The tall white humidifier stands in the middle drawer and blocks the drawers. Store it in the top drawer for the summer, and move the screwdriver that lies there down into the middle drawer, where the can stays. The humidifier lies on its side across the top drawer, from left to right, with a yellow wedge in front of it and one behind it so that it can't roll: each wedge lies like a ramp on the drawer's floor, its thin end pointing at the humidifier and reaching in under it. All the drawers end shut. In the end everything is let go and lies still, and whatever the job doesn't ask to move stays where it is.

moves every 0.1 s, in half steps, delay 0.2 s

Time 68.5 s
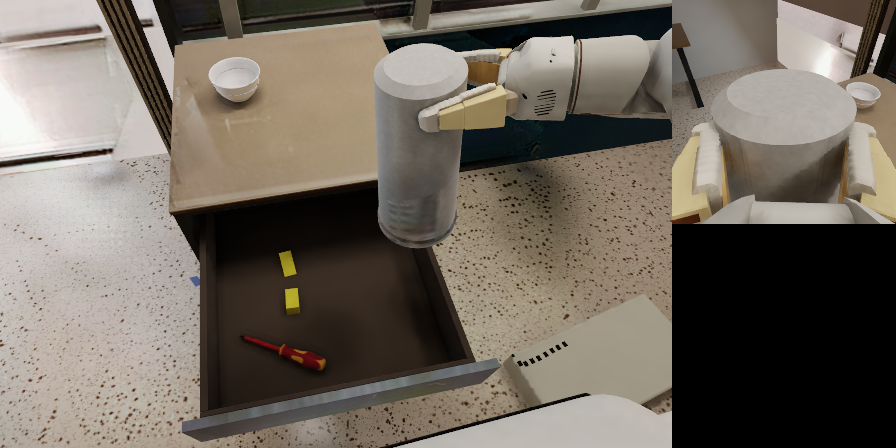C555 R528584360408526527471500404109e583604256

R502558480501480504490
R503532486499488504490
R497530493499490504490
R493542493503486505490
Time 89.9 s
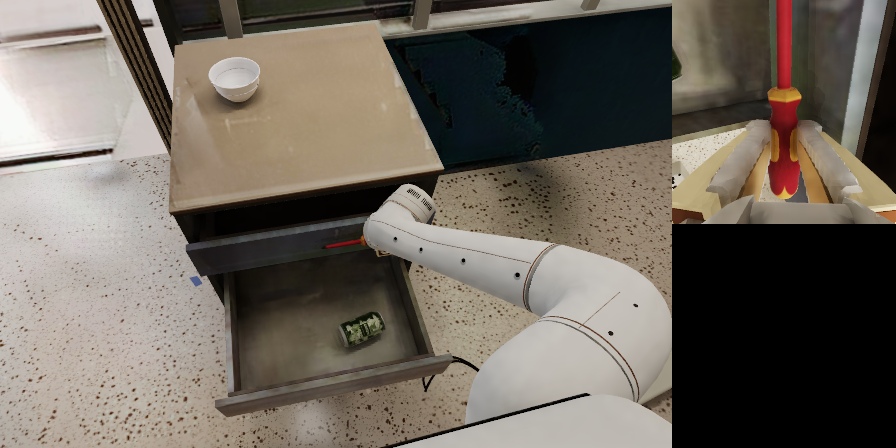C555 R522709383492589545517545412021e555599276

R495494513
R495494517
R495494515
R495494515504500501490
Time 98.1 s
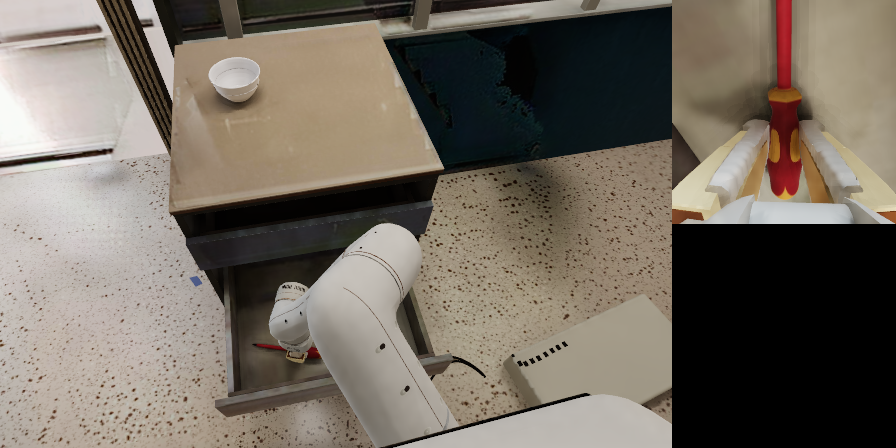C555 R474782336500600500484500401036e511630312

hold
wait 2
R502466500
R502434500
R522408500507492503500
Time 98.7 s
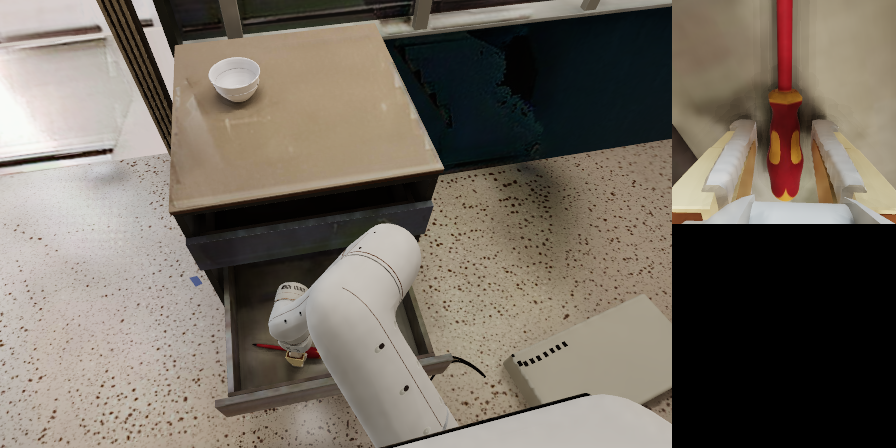C555 R474781336501600499484499401049e513627310

R544402494511484506500
R568408487513482507500
R579420479513484505500
R576442476511488504500
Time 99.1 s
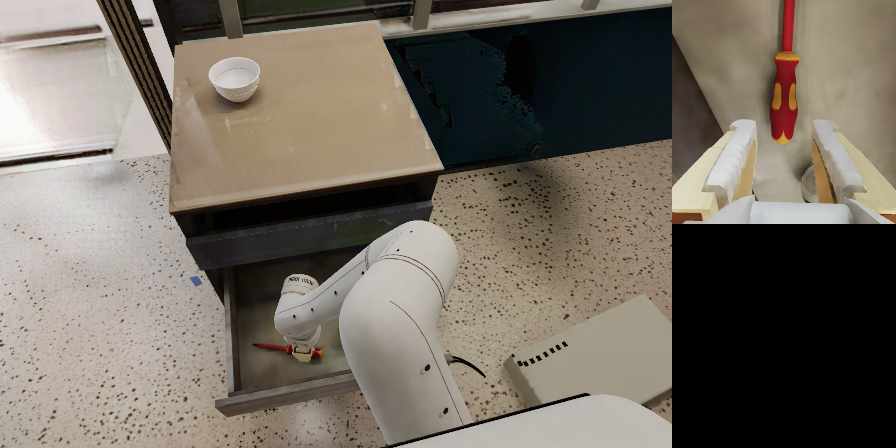C555 R482763335498600505493505400049e525616301

R564458476509492504500
R562466475510492502500
R540476485506494501500
R540482481504496501500
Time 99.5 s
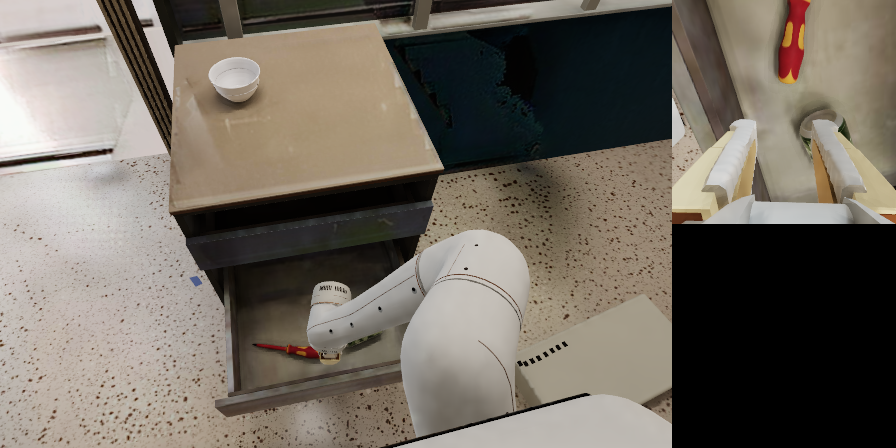C555 R497754329496599512501512401049e539606290

R552484473506494501500
R567482470508494500500
R543486480506496501500
R541492477504496501500
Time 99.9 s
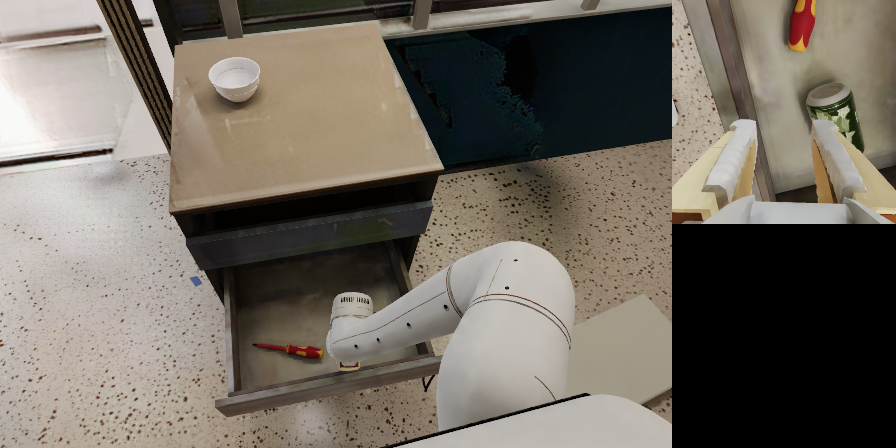C555 R507750325495599516505516401049e546602283

R551496469504494499500
R564496463506494499500
R541496475504496501500
R542502473502496498500
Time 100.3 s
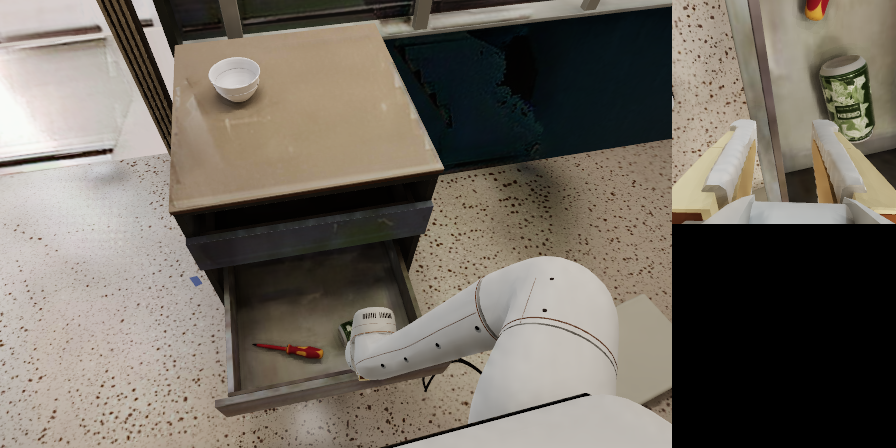C555 R515750320495598518508519402049e552599277

R548510464502492498500
R561514457502494498500
R540508471
R534516470500496498500
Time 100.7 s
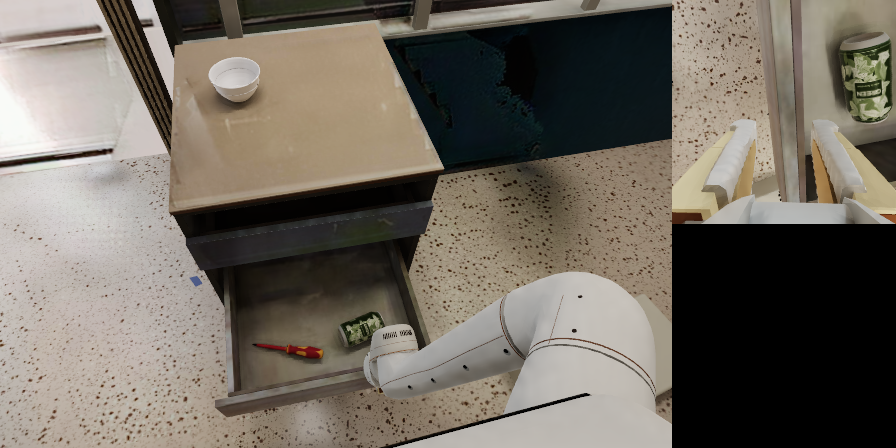C555 R526751313495598521513521403049e557598271

R538528462501492496500
R550538451499494496500
R533524468
R520540481
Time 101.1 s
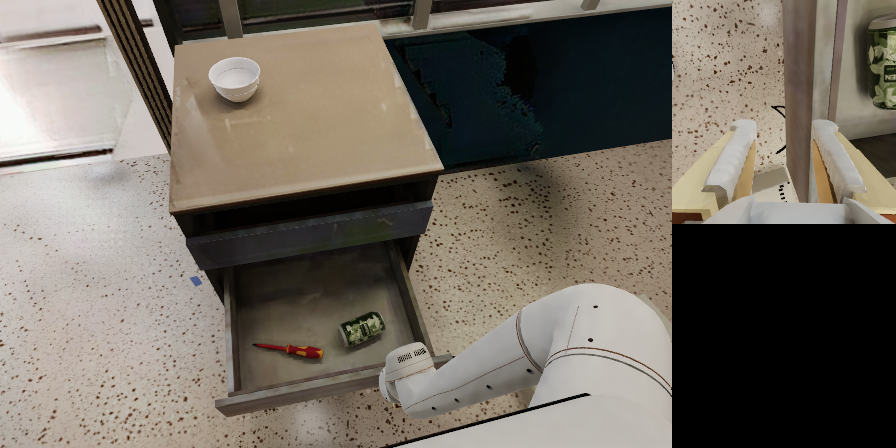C555 R534756306496598522518522404049e561601271

R512562492498498500500
R509554487
R502540502
R496536522500500500500
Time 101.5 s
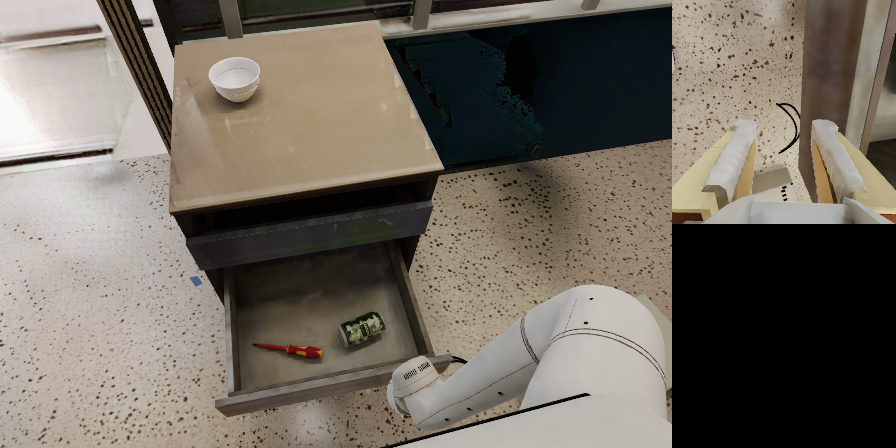C555 R537765304496598520519521404049e565607277

R498524522
R498510520
R495502527502500500500
R491500535504500501500
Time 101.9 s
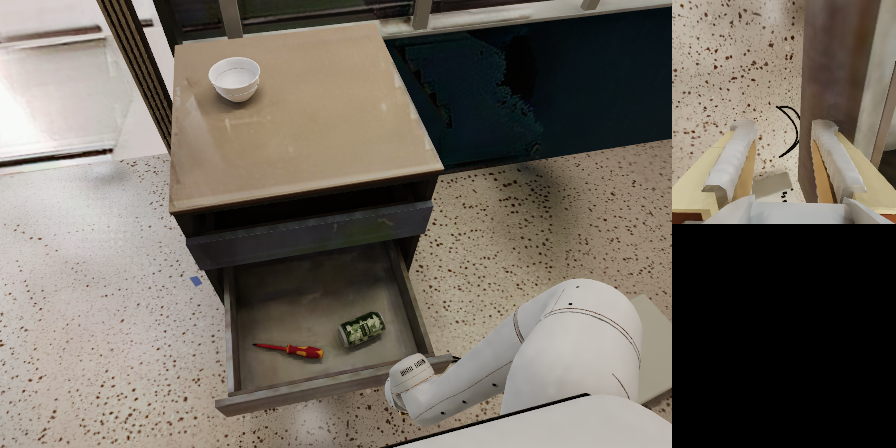C555 R536769308497598520519521404049e566612283

R487498546506500501500
R485498554508498502500
R486498562508498502500
R483498568508500502500
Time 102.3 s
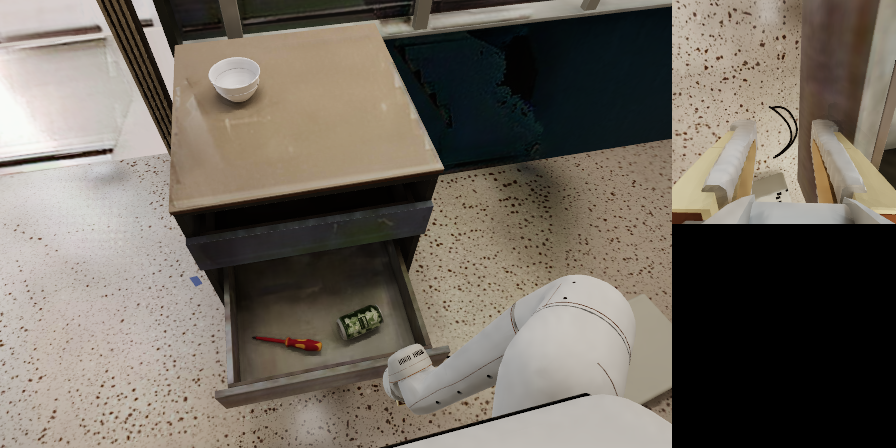C555 R535770316496597523518523404049e565613286

R482498574508500502500
R481498576508500502500
R487496548506500501500
R489498549506500501500
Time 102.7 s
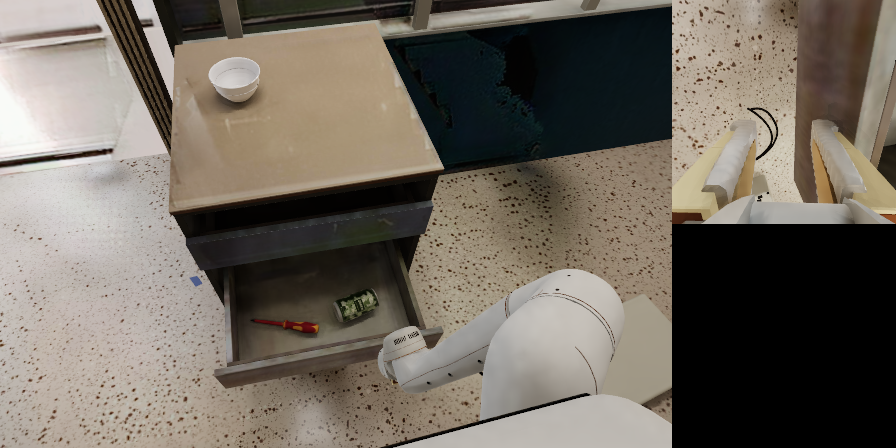C555 R532770329496596528518528406049e563615289

R490500561508498502500
R489500545
R486496552506500501500
R488500561506500501500
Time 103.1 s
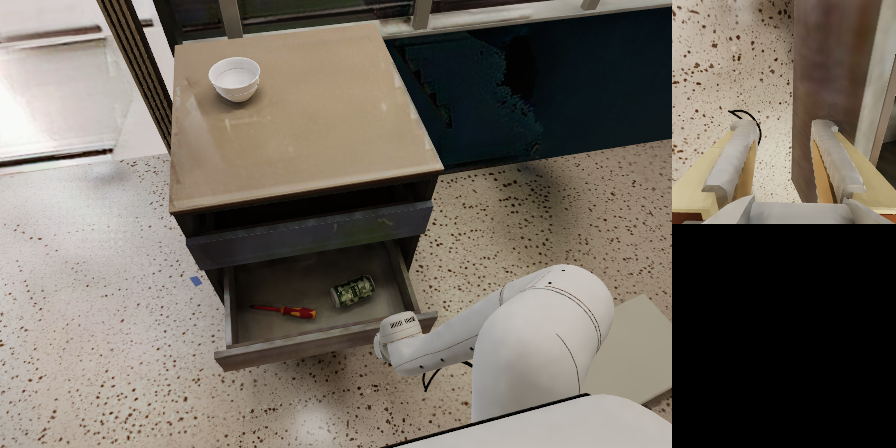C555 R530769339494595532518532407049e562617292

R489500547
R488498551506500501500
R488500561506500501500
R489500545
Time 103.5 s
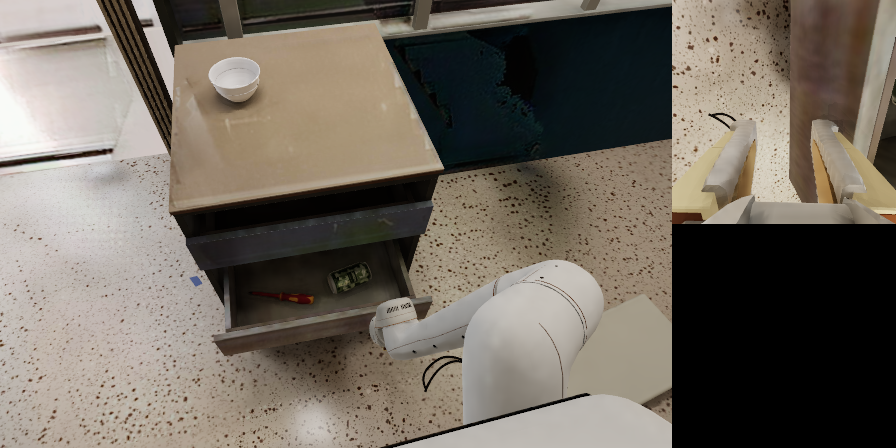C555 R529769349494594535518535408049e560619295

R488498551506500501500
R488500561508498502500
R489500545
R488498551506500501500
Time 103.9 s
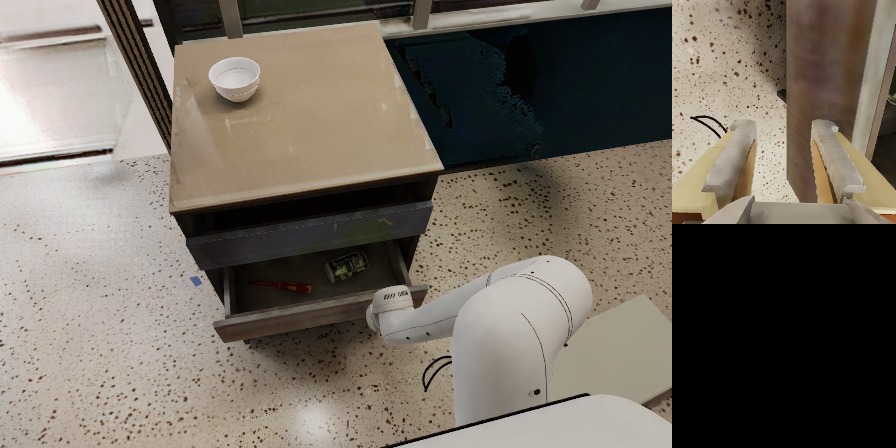C555 R527770360493592538517539410049e558622299

R487500559506500501500
R489500545
R490498543506500501500
R492502541
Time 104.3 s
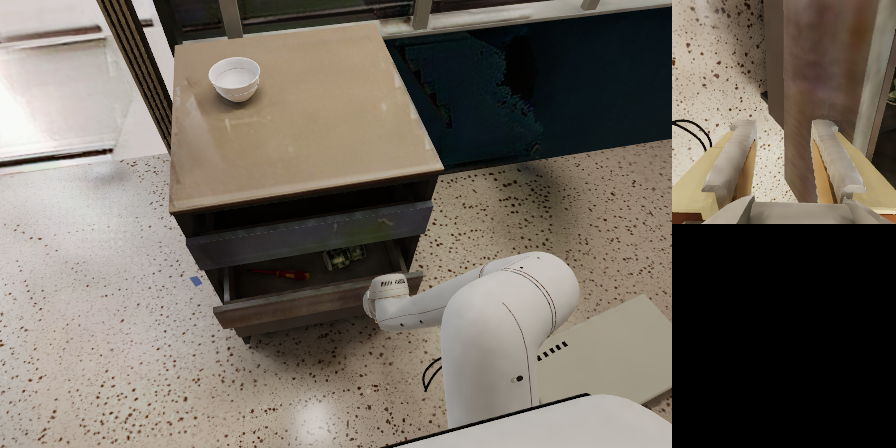C555 R524769370493590542517543411049e556625302

R493502535504498501500
R492498533e500512508
R492498529
R493498527502502502500
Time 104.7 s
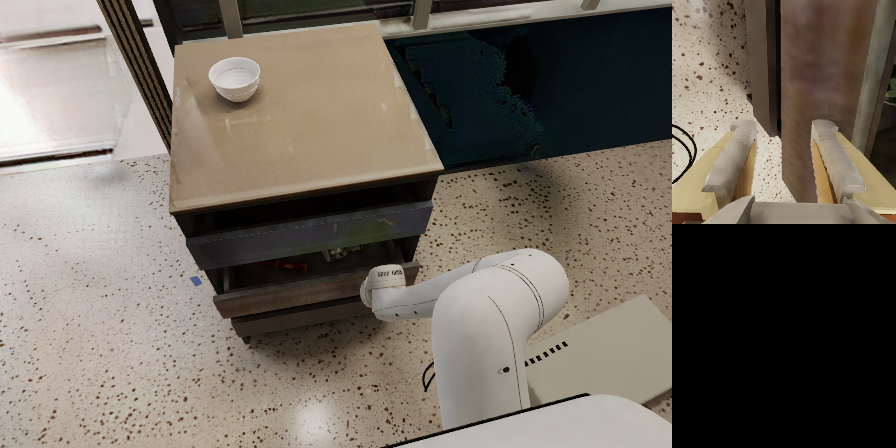C555 R523769376492589544518545412049e554627304

R494498523
R497498518504500501500
R497498516
R497498514
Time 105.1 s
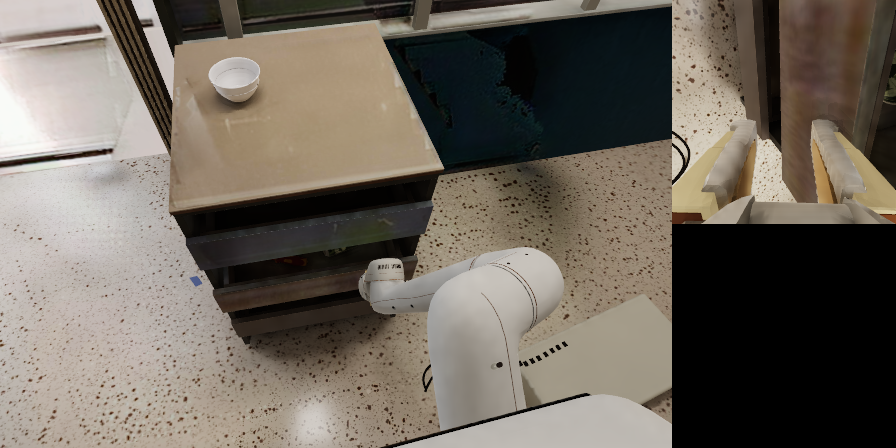C555 R522769380492589545517545412049e554628306

R495498513
R497498514
R497498514
R498498512
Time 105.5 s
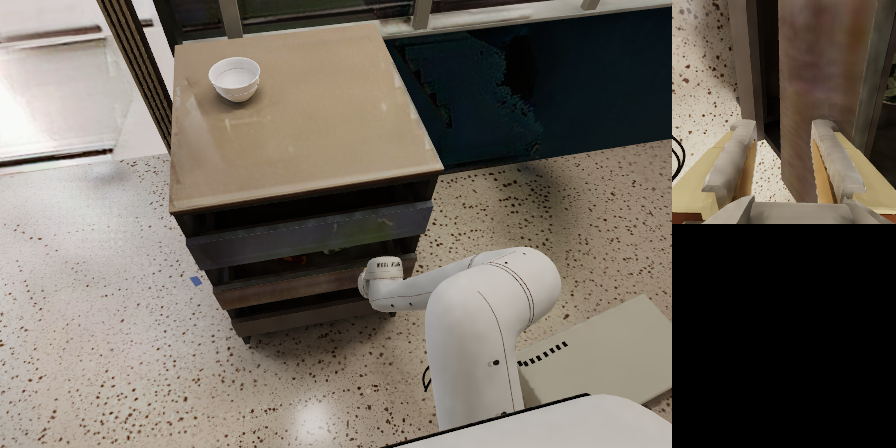C555 R522769382492589545517546413049e553629306

R496496509
R496494509
R496494509
R496494509
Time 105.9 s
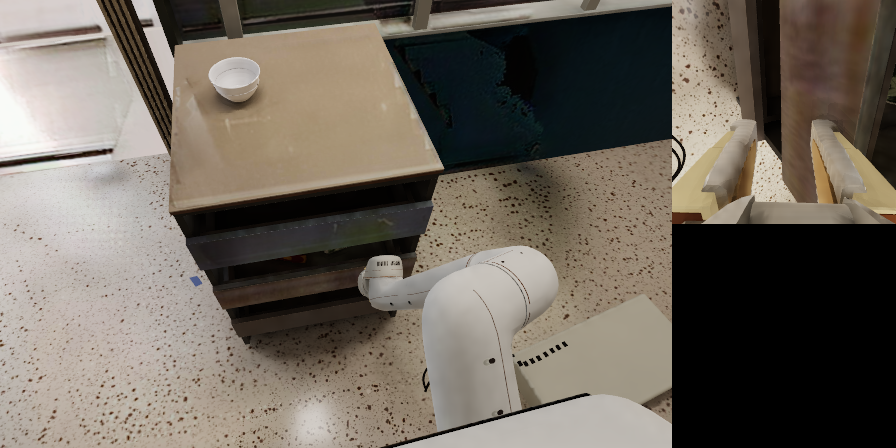C555 R522770383492589545517545412049e553629306

R496494509
R496494509
R496494509
R496494509
R496494509
R496494509
R496494509
R496494509
R496494509
R500484488
R505476464
R508446457
R509422463
R503406472
R501406472
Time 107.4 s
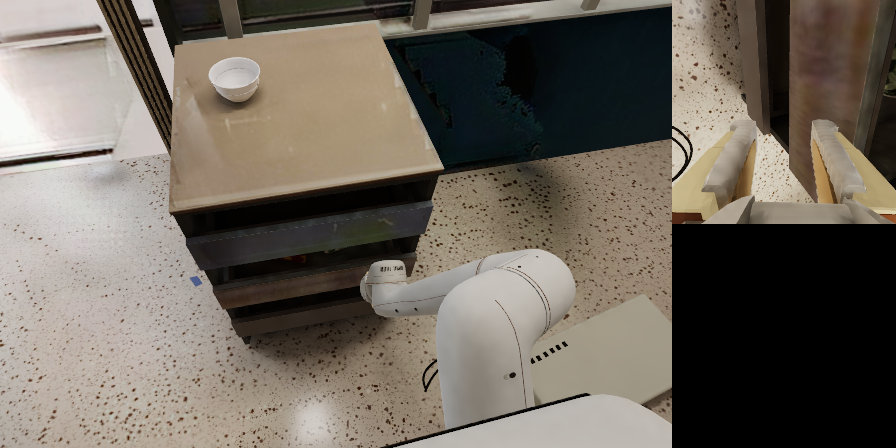C555 R524761375492589545516546413049e556622299

R501442486e517464456
R500478498e514490482
hold
hold
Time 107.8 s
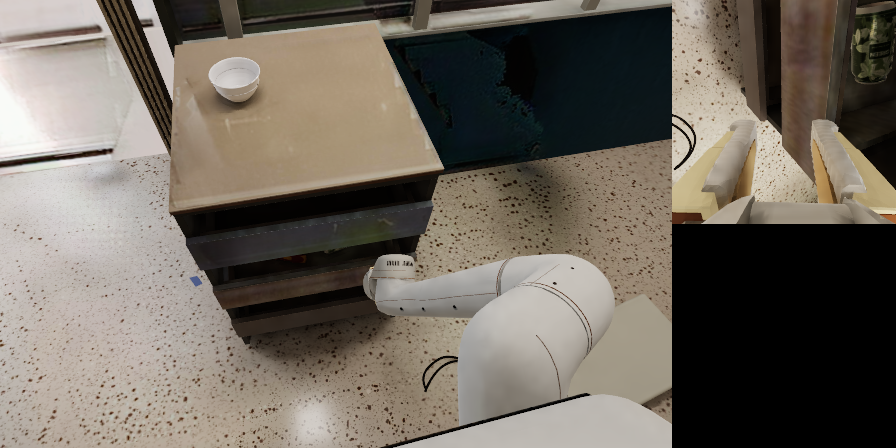C555 R524749372492589546517546413049e558613291

hold
hold
hold
hold
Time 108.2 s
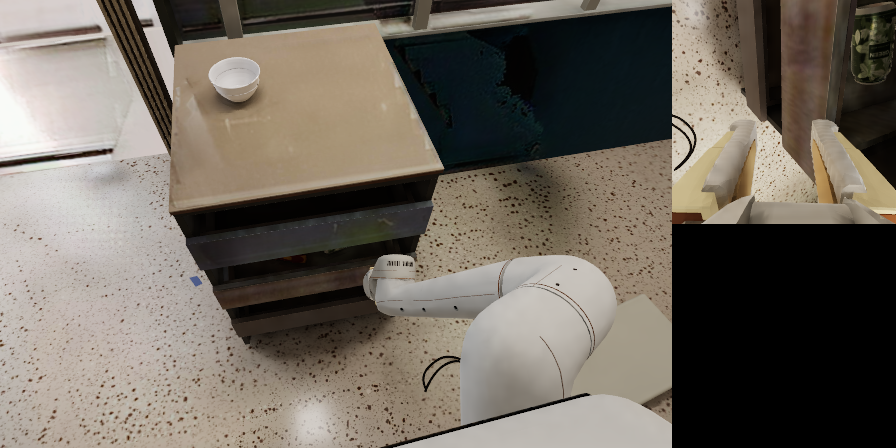C555 R524749372492589546517546413049e559613291

hold
hold
hold
hold
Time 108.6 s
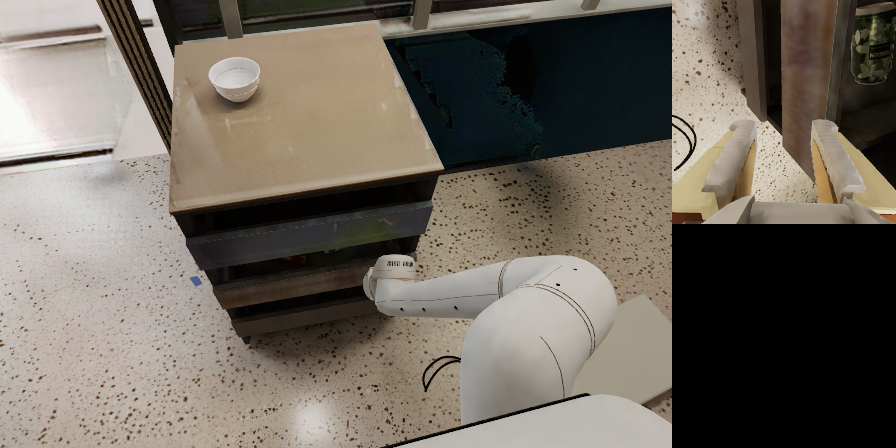C555 R524749372492589546517546413049e559613291

hold
hold
hold
hold
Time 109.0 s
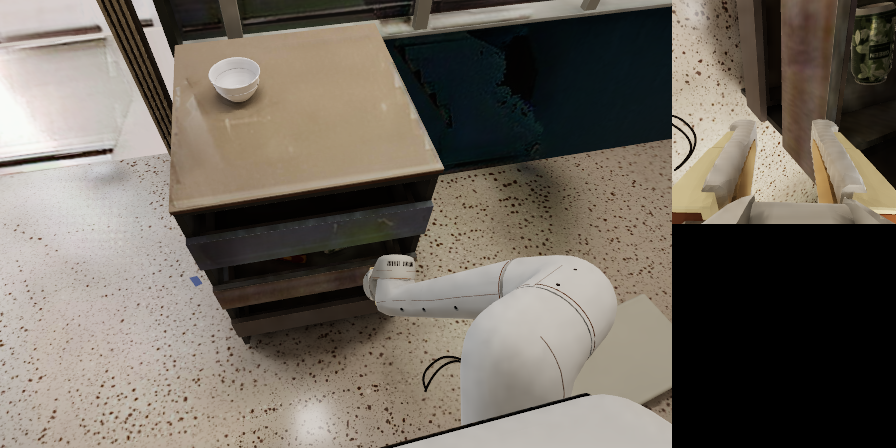C555 R524749372492589546517546413049e559613291

done
